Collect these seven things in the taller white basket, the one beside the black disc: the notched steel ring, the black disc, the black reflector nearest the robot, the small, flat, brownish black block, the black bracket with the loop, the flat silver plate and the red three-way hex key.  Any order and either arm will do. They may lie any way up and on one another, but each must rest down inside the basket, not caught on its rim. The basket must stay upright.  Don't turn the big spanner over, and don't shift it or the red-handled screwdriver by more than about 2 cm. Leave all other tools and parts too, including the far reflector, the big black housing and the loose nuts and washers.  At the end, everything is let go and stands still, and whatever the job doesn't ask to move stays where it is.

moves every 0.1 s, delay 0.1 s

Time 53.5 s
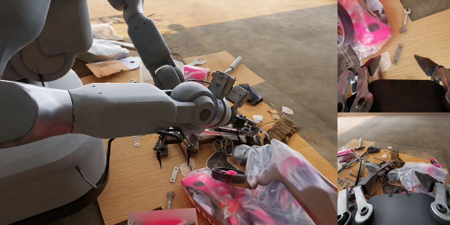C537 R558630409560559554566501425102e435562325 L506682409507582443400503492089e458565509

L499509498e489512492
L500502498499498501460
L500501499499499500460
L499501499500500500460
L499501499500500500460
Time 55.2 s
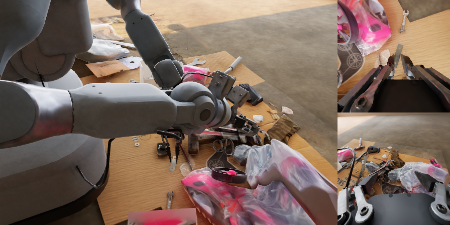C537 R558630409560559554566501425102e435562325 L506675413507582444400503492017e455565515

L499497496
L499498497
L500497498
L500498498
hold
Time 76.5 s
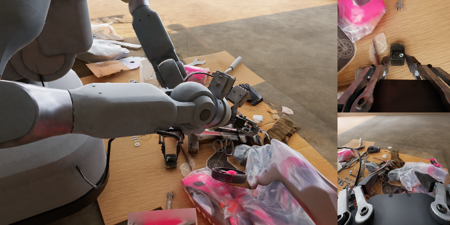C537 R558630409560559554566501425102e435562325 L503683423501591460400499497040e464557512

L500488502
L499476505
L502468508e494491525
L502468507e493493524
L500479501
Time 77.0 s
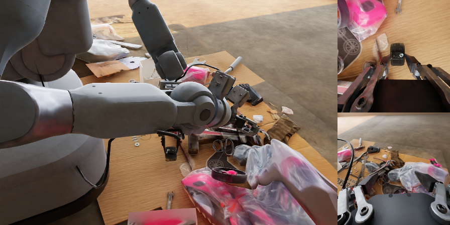C537 R558630409560559554566501425102e435562325 L503674426501592460400499496040e464555517

L500491498
hold
hold
hold
L500487510
L500475518501498500490
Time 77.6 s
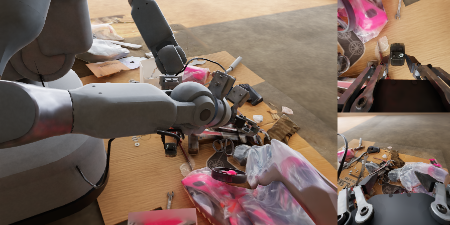C537 R558630409560559554566501425102e435562325 L502670426500591460400499497040e462552522

L502473526502497500490
L499476527
L497479531501499500490
L499487521
L499490520501499500490
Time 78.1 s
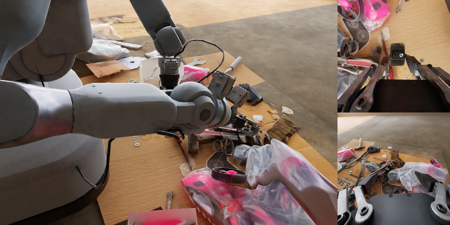C537 R558630409560559554566501425102e435562325 L502661440502593462400499493040e459545533

L497490526502498500490
L498490537502497500490
L498493523
L497494523501499500490
L496492528502499501490
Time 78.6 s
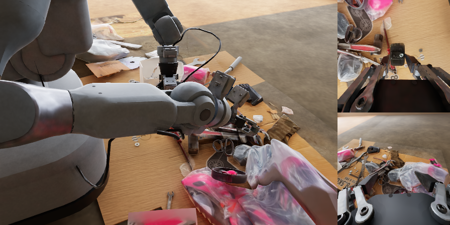C537 R558630409560559554566501425102e435562325 L501657452503593464401499490040e455540542

L497491538503498501490e491479520
L499493525
L498493524
L496492529501499500490
L498491539503497500490
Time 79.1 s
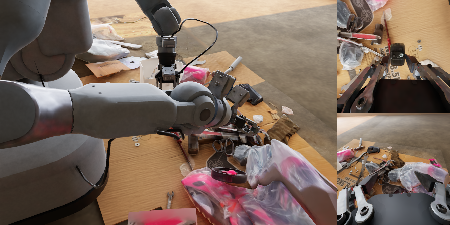C537 R558630409560559554566501425102e435562325 L500652468503594467401499487040e450532549

L498494524
L497494523
L496494529501499501490e491482511
L497494540503497500490e488480513
L499495526
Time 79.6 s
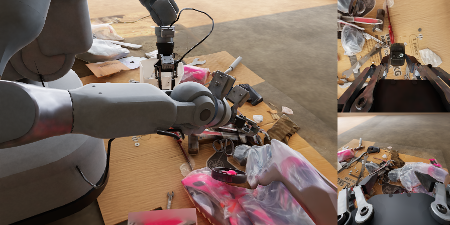C537 R558630409560559554566501425102e435562325 L499649483504595470401499484040e444525556

L497497525502499500490
L496497529501499501490
L497498539502498501490
L499499527
L498500526502498500490
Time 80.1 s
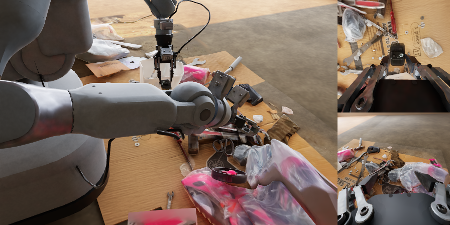C537 R558630409560559554566501425102e435562325 L498648497504596473402499481040e438520560

L497500532
L496500541503498501490
L499500528502498500490
L499499525502498500490
L497500532
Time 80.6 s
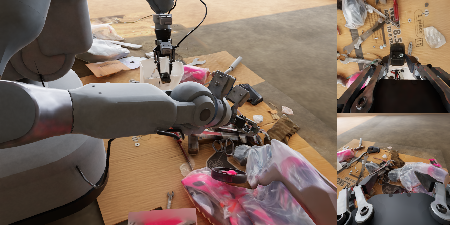C537 R558630409560559554566501425102e435562325 L496647509504597475402499479040e434517563

L497500540502497500490
L498500529502497500490e487500505
L497500527502498501490e488501504
L498500530
L498500539502497500490
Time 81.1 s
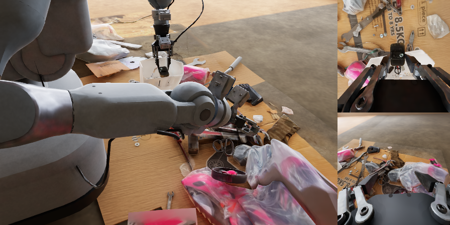C537 R558630409560559554566501425102e435562325 L495647524504597478403499476040e428516565

L499500528502498500490
L499509524502498500490
L498518526502498500490
L496523532503498501490
L496528519502498501490
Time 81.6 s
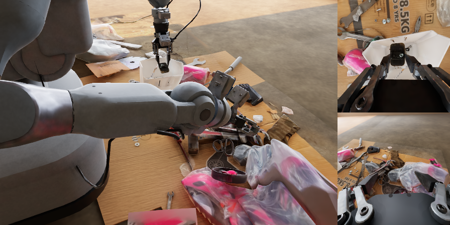C537 R558630409560559554566501425102e435562325 L494651538505598481404500473040e426516566

L499529507e506520494
L498527500501499501490e505521494
L500520500
L502515500
L501513500
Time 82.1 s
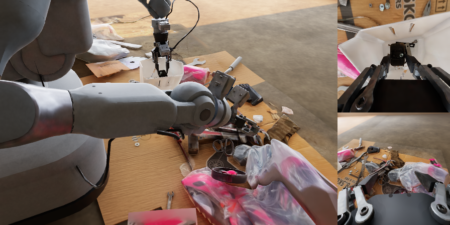C537 R558630409560559554566501425102e435562325 L494663541505598483404500471040e428524563

L501511499
L501509499
L501508499
L501508499
L501508498
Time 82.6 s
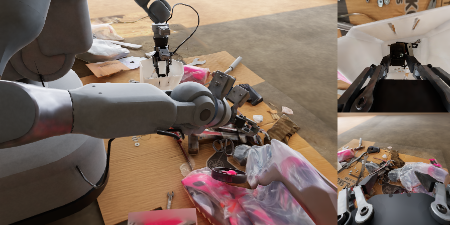C537 R558630409560559554566501425102e435562325 L494667541505599483404500471040e430527562

L501507499
L501504500
hold
hold
hold
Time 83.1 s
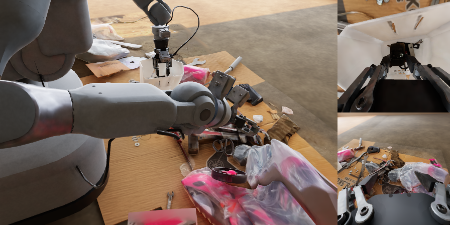C537 R558630409560559554566501425102e435562325 L494669541505598483404500471040e431528561

hold
L500501499500500500514
L500500499500500500513
L500500499500500500511
hold
hold
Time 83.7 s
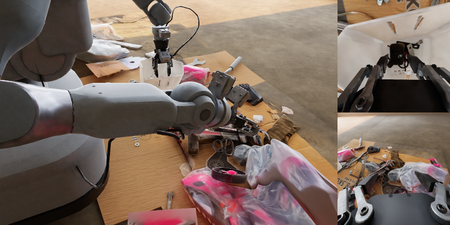C537 R558630409560559554566501425102e435562325 L494670541505598483404500471051e430527562

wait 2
L500485502
L499470503
L499453505
L498445503501499500500
L485447500502498500500
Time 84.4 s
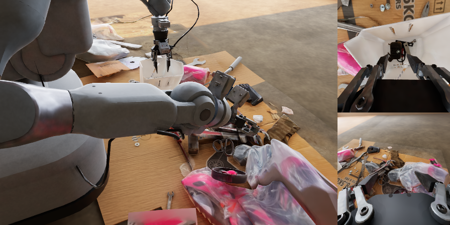C537 R558630409560559554566501425102e435562325 L493657542504599484405499470051e425521565

L473452496503498501500e456477512
L462471492502499502505e457487508
L466484487501499500505
L464491489501499500500
L475495492
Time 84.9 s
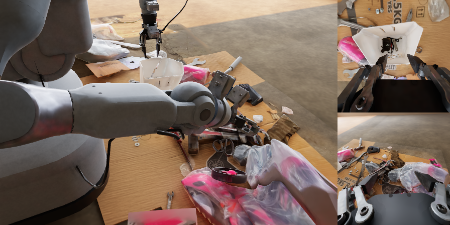C537 R558630409560559554566501425102e435562325 L479640541504599489406500466055e408512569

L475499493501499501500
L470501494
L460502492502498502500
L472502493
L474504491500499501507
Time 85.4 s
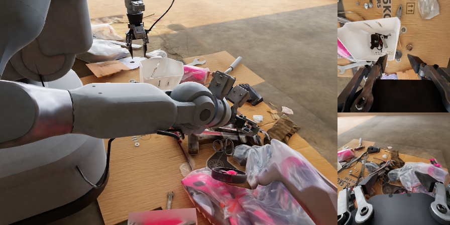C537 R558630409560559554566501425102e435562325 L464640538502600491407499463055e396510569

L469507493501499500507
L459510491502498502506
L472507492
L480515494
L481525497502499501500
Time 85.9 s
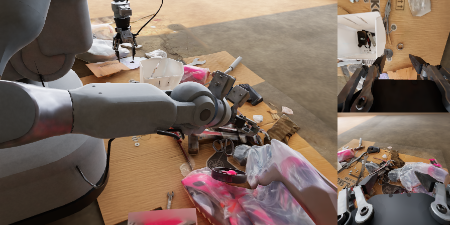C537 R558630409560559554566501425102e435562325 L453643535503600494408501461062e390511569

L472532495502498503500
L481534495502498502500e508518499
L490534499502498502500e513521499
L496531500
L498525502501499501500
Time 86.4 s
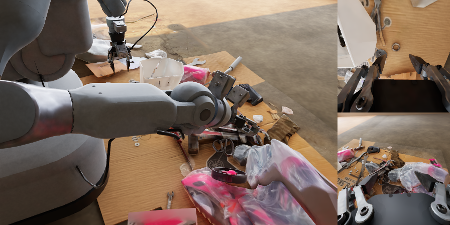C537 R558630409560559554566501425102e435562325 L446659533501600497409500458062e394517568

L498516503
L499512502501499501500
L500512502
L499512500
L499510501501499500500
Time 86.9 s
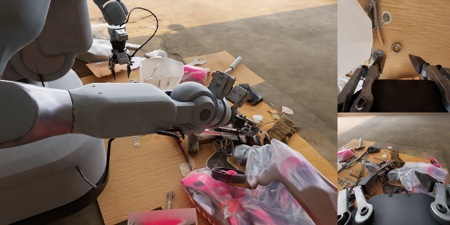C537 R558630409560559554566501425102e435562325 L446665534500600498410499457062e398521568

L499509501
L499508501
L499508501
L500508500
L500506500
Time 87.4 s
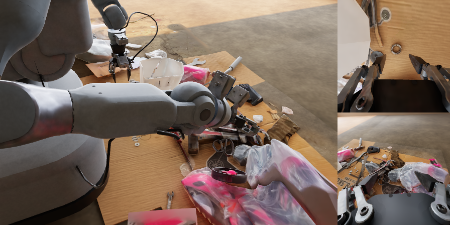C537 R558630409560559554566501425102e435562325 L445669534500600499410500456062e400524567

L500503501
hold
hold
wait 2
L501511499
L502521498501500501500
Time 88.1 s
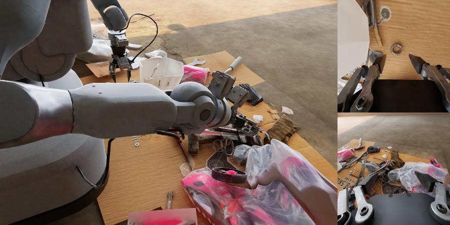C537 R558630409560559554566501425102e435562325 L446671534500600499410500456062e401525567

L500525499
L500523501
L499515502
L499507501
L500502501500499499460
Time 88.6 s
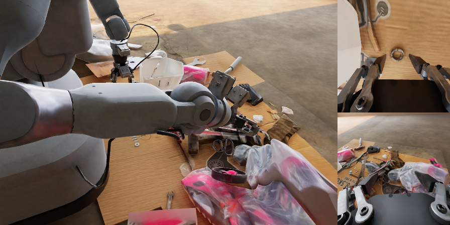C537 R558630409560559554566501425102e435562325 L446680533499600500410499456062e406531565

L500501501500500499460
L499500501500500500460
L499500501500500501463
L499500501500500501463
L500500501500500500463
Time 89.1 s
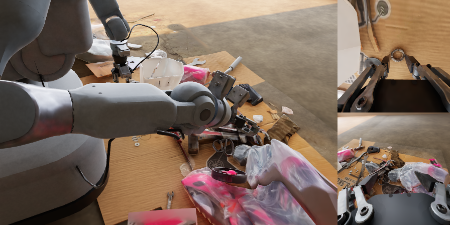C537 R558630409560559554566501425102e435562325 L446680533500600500410499456038e405531565

L500488500
L499475500
L500468499
L501468497
L501480497
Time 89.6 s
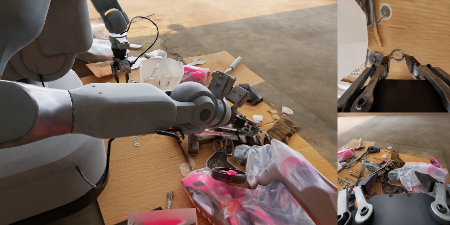C537 R558630409560559554566501425102e435562325 L446671534499600500410499456038e402526567

L501493498
hold
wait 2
L500486499499502500490
L501472499498503500490
L510458499497504498490
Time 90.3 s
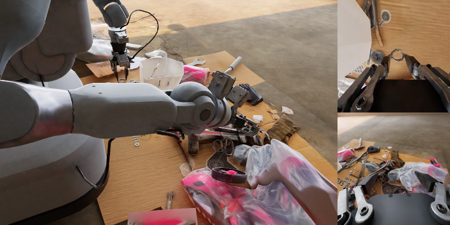C537 R558630409560559554566501425102e435562325 L446663534499600499409499458038e398520568

L515451497497505498490
L525449498496505498490
L532451497496506498490
L539463501497505497490
L539474500498504497490
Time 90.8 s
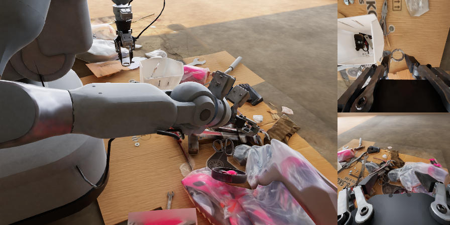C537 R558630409560559554566501425102e435562325 L457641533500600492406498467038e394512569

L535481501498504498490
L537488502498504498490e517505501
L540494504498503498490e522509500
L539498503498503498490
L535508502498503499490
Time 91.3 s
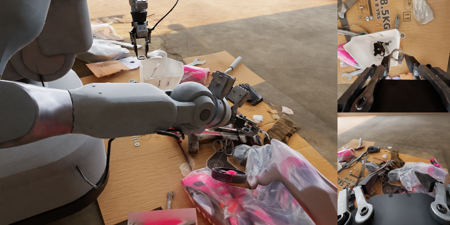C537 R558630409560559554566501425102e435562325 L474636533502599488404499473037e403513569

L532517502498503499490
L529521502498503499490
L519527502498503499490
L512533500498503499490
L505533499498503500490
